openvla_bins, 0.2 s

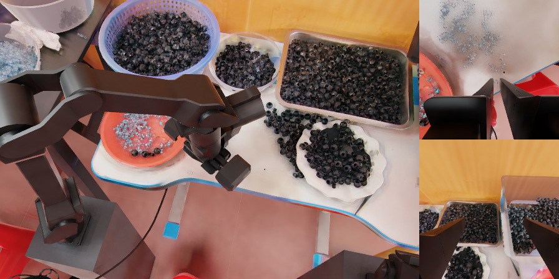R 396 -152 556, 18 -39 90, 98 18 -12, 86. L -5 48 748, 3 42 90, 71 63 -32, 7. Camera 712, 0 -48 -88

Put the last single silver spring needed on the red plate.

128 128 128 128 128 128 255 127 124 122 130 134 144 0
